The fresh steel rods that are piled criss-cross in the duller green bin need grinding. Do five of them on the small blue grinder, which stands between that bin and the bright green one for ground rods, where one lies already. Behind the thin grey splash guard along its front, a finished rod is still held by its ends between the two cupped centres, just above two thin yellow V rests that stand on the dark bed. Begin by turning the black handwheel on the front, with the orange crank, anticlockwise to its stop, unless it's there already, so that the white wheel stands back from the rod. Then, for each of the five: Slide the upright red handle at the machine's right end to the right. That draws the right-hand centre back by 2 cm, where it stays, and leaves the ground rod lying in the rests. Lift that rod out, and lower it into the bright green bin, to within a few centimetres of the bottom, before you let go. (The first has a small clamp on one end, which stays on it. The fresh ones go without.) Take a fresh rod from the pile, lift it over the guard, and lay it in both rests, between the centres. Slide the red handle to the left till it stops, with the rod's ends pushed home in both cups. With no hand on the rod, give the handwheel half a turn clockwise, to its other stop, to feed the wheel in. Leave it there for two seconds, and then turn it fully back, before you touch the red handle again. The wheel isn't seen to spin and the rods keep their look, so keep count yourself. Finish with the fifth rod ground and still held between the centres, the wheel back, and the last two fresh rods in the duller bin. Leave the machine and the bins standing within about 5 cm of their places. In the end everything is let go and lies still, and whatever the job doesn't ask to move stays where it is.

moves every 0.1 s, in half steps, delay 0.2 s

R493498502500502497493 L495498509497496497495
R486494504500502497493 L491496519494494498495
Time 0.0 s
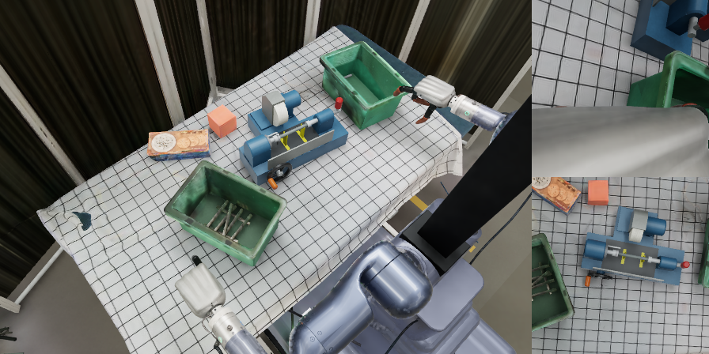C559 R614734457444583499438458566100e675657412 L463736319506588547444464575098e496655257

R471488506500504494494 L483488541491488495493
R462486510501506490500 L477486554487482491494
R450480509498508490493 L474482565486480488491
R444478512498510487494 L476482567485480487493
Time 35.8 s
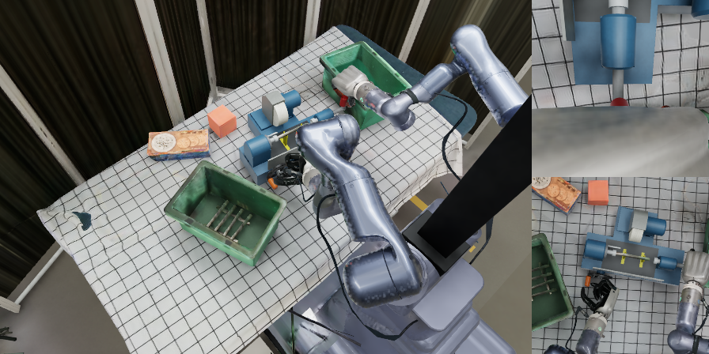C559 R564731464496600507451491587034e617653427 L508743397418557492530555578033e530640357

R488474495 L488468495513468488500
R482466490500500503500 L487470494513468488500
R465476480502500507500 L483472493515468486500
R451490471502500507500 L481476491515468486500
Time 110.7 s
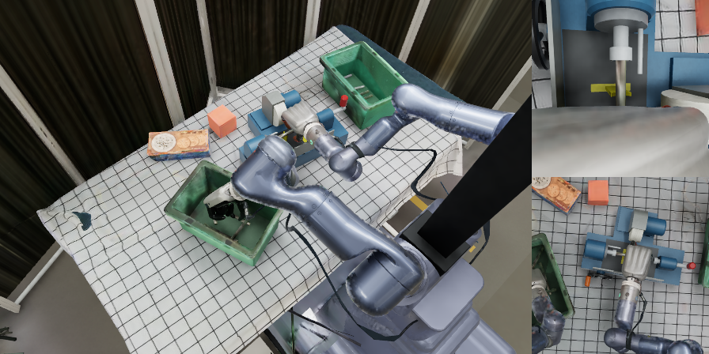C559 R522744440473596512452476584029e584673404 L479750367538589475426546550021e500634336

L498570499
L503548497e493546499
L504530495e493530496
L503526500
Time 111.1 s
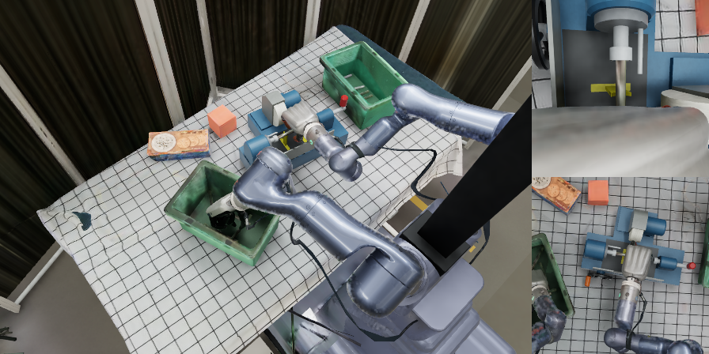C559 R522744440473596512452476584029e584673404 L479764366539589474427546550021e500646339

L504518498
L501506498
R500500500500500500491 L500502500500500500493
R500500500500500500491 L500502500500500500493
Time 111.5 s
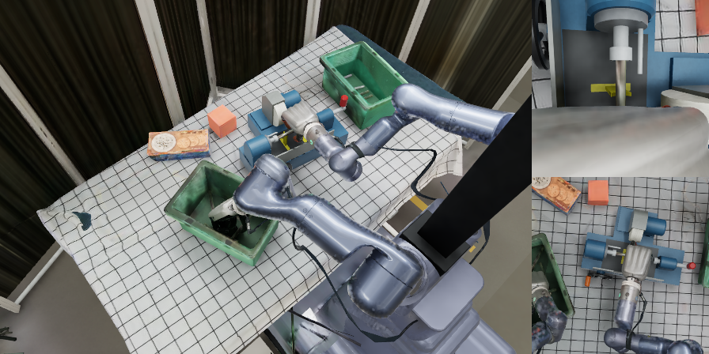C559 R522744440473596512452476584029e584673404 L479767366539589475427546550021e499650339

R500500500500500500490
R500500500500500500493
R500500500500500500490 L500502500500500500489
R500500500500500500493 L500502500500500500489
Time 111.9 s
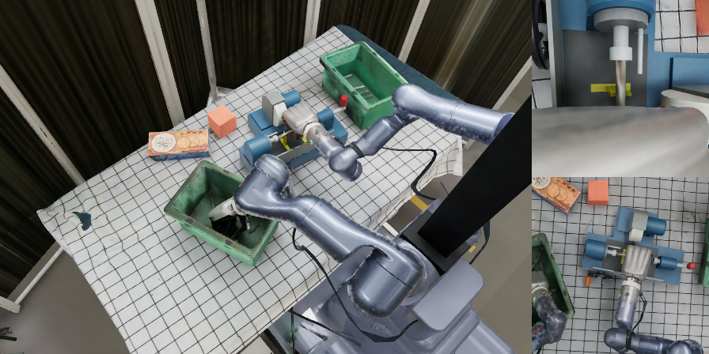C559 R522744440473596512452476584011e584673404 L479768366539589475427546550014e499650339

hold
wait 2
R504500501 L500492500
R510500504 L500484500
R512494505 L499474502
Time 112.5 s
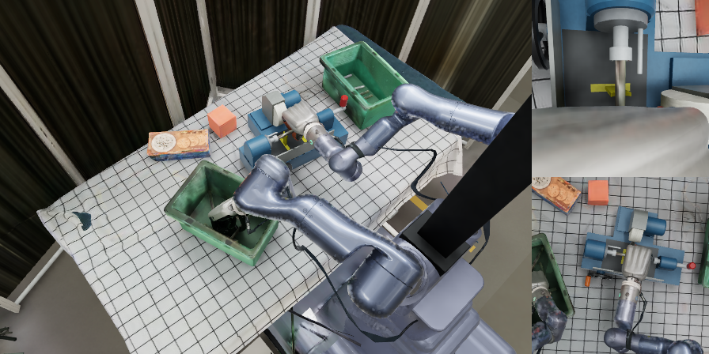C559 R522744440473596512452476584008e585673404 L479768366539589475427546550009e499649339

R512490508 L500468503
R508464507498502499497 L499472502
R506436505497502497497 L499476502
R497446503 L499484502
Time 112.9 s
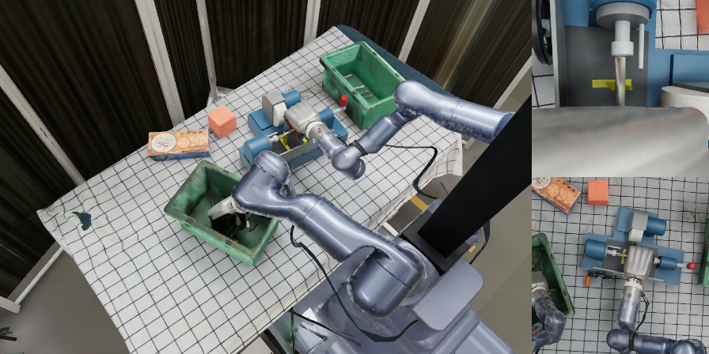C559 R524741441474596510451478585008e586670407 L479763366539589475427546550009e499646338

R508458507494500500497 L500492503
R519460509491500495497
R520456517494502498497
R513466509493502499497 L499498504
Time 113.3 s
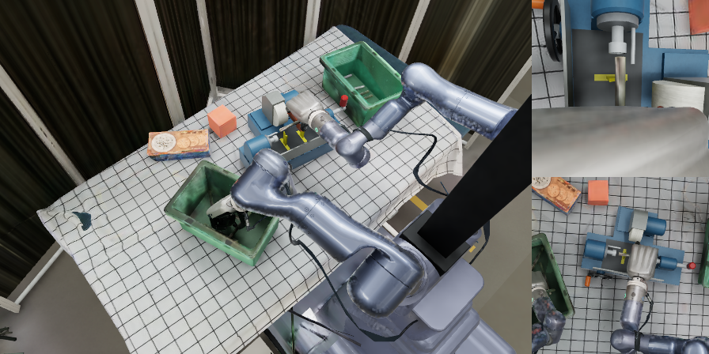C559 R526731442476597507451482585008e588662411 L479761365539589475427547550009e499644338

R512474508494500498497 L499498504
R506480505
R507486504498500499497
R507488504
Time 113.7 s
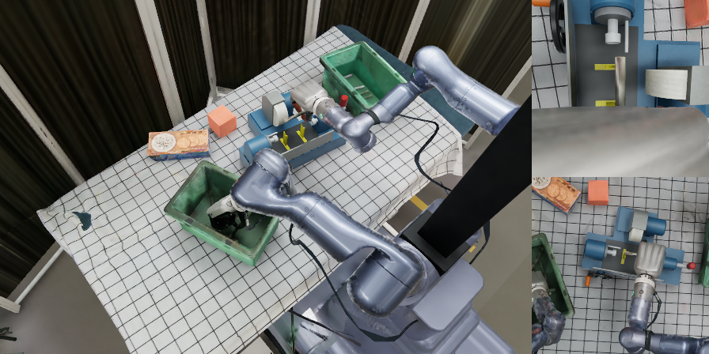C559 R528725444477597504451485586008e591656415 L479761366539589475427546550009e499644338

R508486507497502500497
R509486505
R507486504497500497497
R507488504
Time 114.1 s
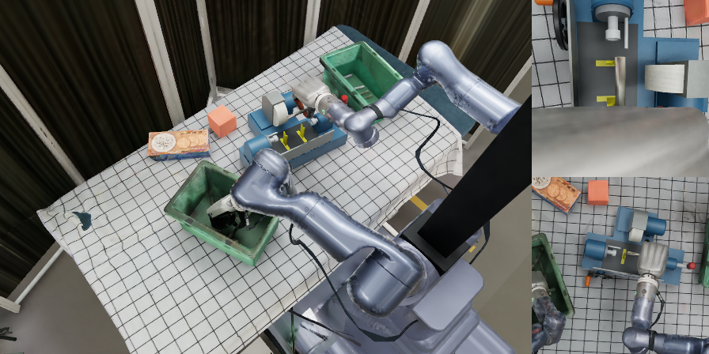C559 R530723444478597503451486586008e593654416 L479761366539589475427546550009e499644338

R503492503
R502496501
hold
hold
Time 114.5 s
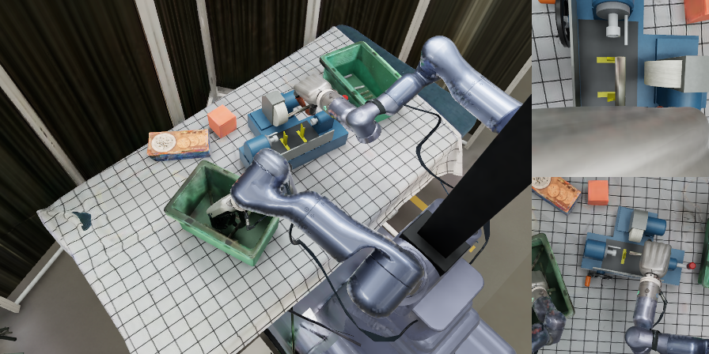C559 R530722445479598502451488586008e594652417 L479761366539589475427546550009e499644338

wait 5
R509498514 L500484500
R519496524 L500468500
R533490545498500499497 L500454500
R540488554 L501446498
R540488554497502500497 L500450500
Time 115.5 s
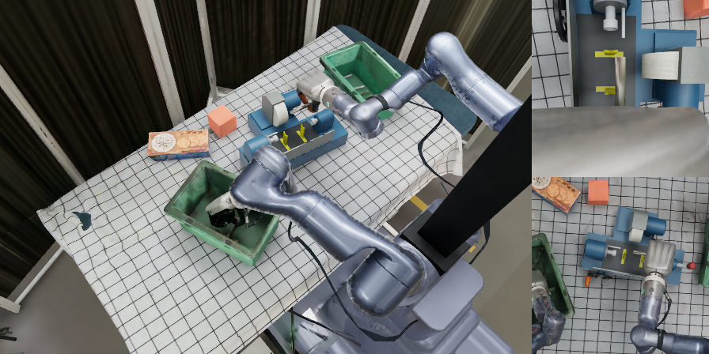C559 R534721449480598500450489586008e599650420 L479755366539589474427546550009e499639336

R539492550 L500454500
R540490554498500499497 L501452498
R543488557 L503450500
R526492537498500499497 L502470501
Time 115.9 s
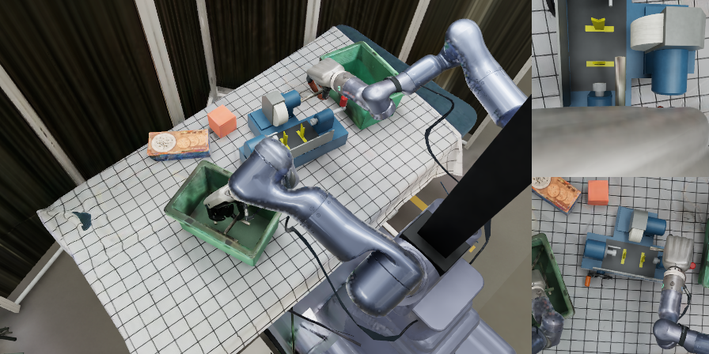C559 R542719460480598499451491587008e610646424 L479745366538589474427546550009e500631334

R529498536 L500470500
R536498547497500500497 L503458497
R549494562 L502448501
R529494539 L502470501
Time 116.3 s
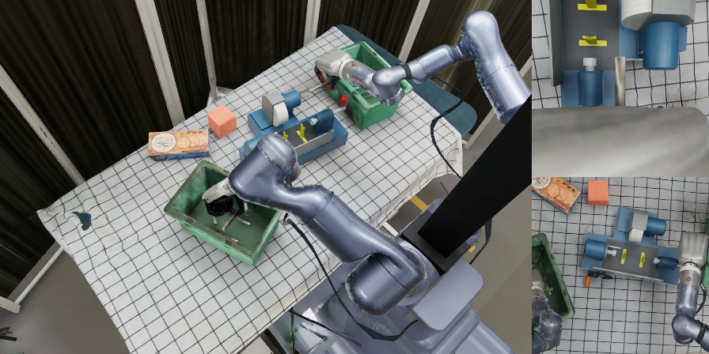C559 R549718469481598497451493587008e618643426 L479737366538589474427546550009e501624331

R529498539498500499497 L506474511503502500497e501486487
R536500547497500497497 L514464520504504501497e505482488
R549498562 L514456526507504504497
R529502536 L510474516503504503497
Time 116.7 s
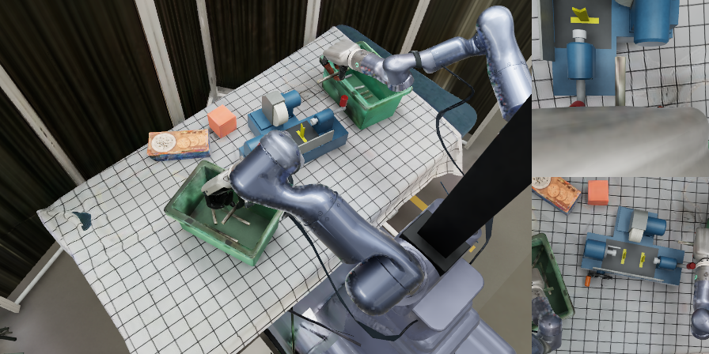C559 R557717478482598496451494587008e626641427 L480729368538589475427545552009e502620329

R531504538498500499497 L518494531506506505497
R537506549 L527502551511508509497
R552504562498502499497 L535504560512516511497
R531504538 L522504535508510507497
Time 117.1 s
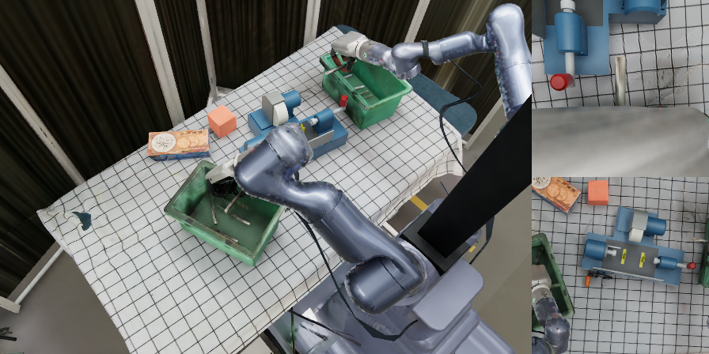C559 R564718487482598495451496587008e631641427 L484726376533592480427538557009e504618330

R529506536498502499497 L522504535505508507497
R538514544 L529504549511510509497
R553516557497502497497 L538504563512514511497
R531510535 L521504534506510508497
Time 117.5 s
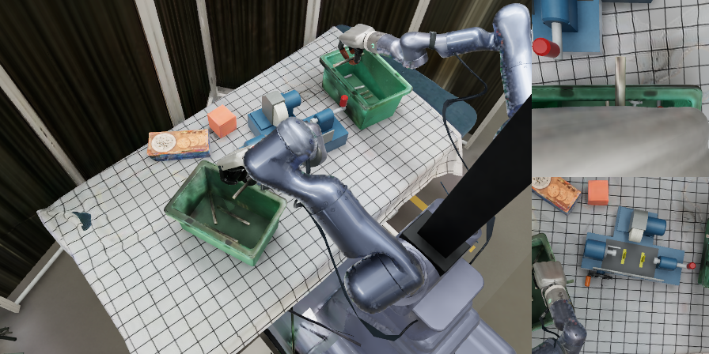C559 R569719495483598494451497587008e635641427 L488726384527595484429531563009e507620336

R526524522 L522502538508508507497
R533542523497500500497 L527502551511508509497
R546554530494502498497 L538504563512512511497
R525532517 L521502537506508508497
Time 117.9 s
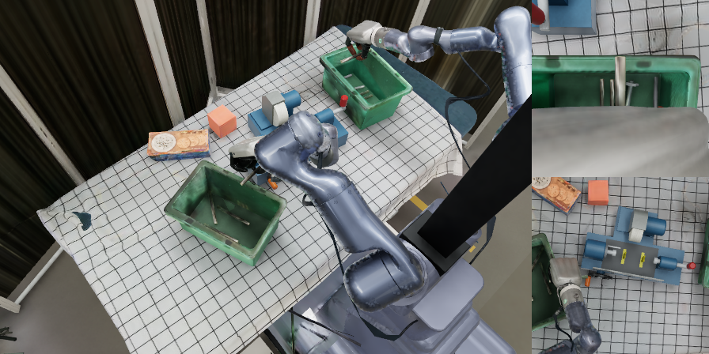C559 R578724503484598492451499587008e638644428 L495727395519598490432521571009e512624342

R516542500 L522502535506508508497e513524519
R514560491 L527500551511508509497e522530527
R520574486497500497497 L539504561513510509497
R511542494 L522502538508506507497
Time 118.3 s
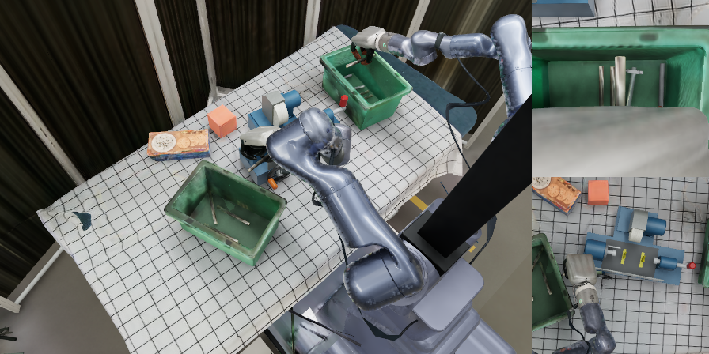C559 R583734504484598490451501587008e639651428 L500727405512599495436512576009e517629348

R505542491 L522504535506506508497
R506556487 L527504551509508511497
R512574481497500497497 L539506561511512512497
R508544491e494528498 L521504537508506507497
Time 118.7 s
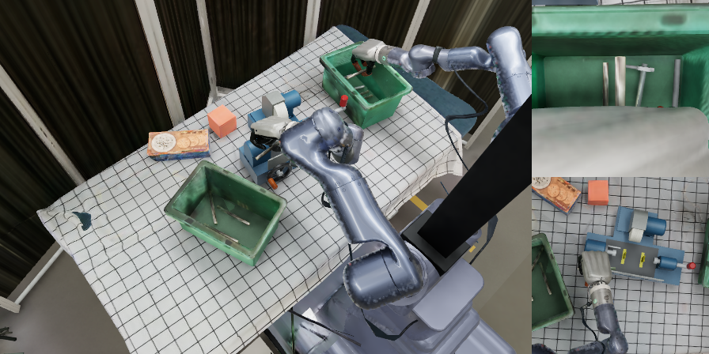C559 R585745502485598489451502587008e641659428 L506727415506600501440502580009e523634353

R502542494 L522506535508506507497
R503554497 L527508551511508509497
R501568490 L539512561512512511497
R501540496 L522508535508506507497
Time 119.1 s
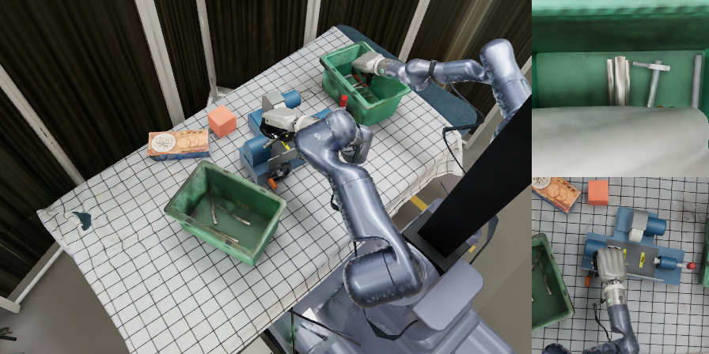C559 R586755500486598489451503587008e641668427 L512728425500600508444493583009e530640356

R500524497 L522512535508506507497
R500522503 L527514551511508509497
R501526498 L535518554509510511497
R500518497 L522512533506506508497e521544503
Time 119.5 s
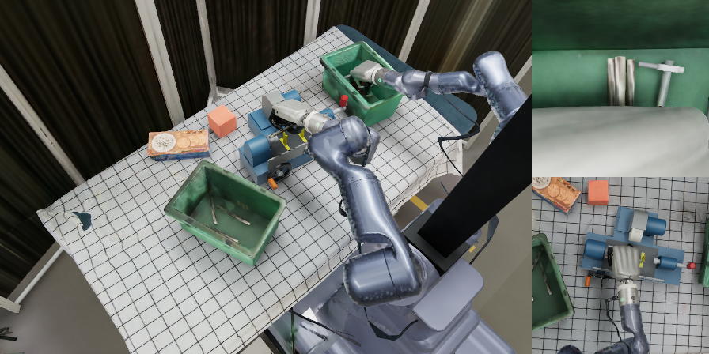C559 R586761500486598489451503587008e640674426 L516730433495599515448485584009e536647359

R498506499 L512522516505504504497e510540498
L505534510
L506536508
L503528508502502501497
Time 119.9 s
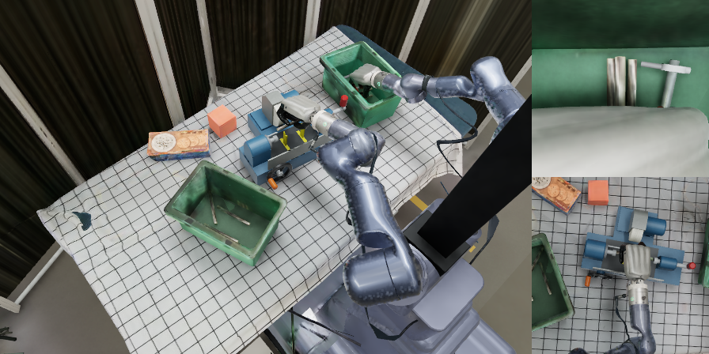C559 R586764500486598489451503587008e639677425 L521734440492598519453479586009e542657359

L502522504
L500520500
L500516500
L500516500
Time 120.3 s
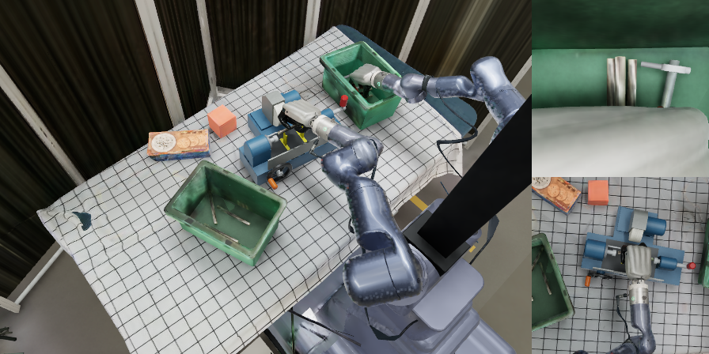C559 R586764500486598489451503587008e639677425 L522739441491598520454478586009e544663359

L500516500
L498516499
L498512499
L500508500
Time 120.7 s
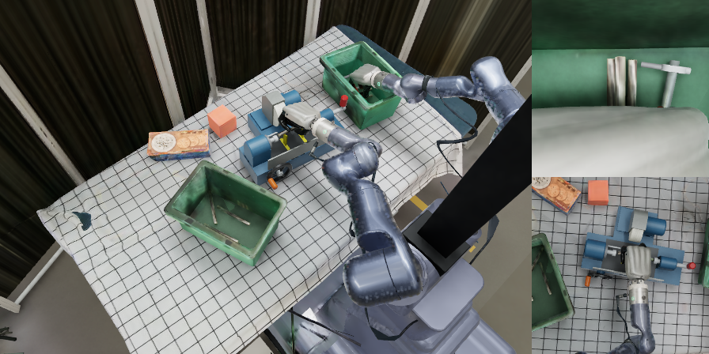C559 R586764500486598488451503587008e639677425 L522742441491598520454478586009e545666358

hold
hold
hold
hold
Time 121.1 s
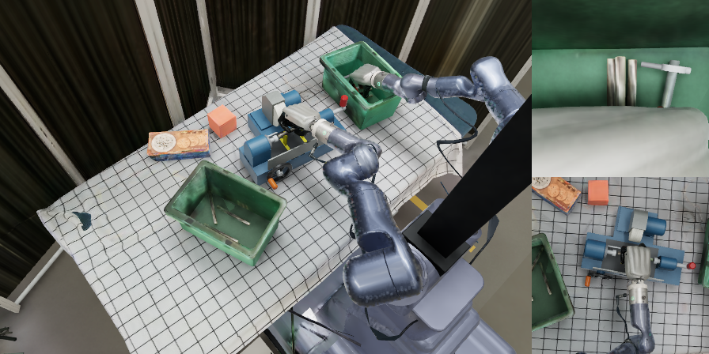C559 R586764500486598488451503587008e639677425 L522742441491598520453478586009e546667358

R500500500500500500524 L498502499499500502528
R500500500500500500524 L498500499500500500528
R500500500500500500513 L500500500500500500514
R500500500500500500505
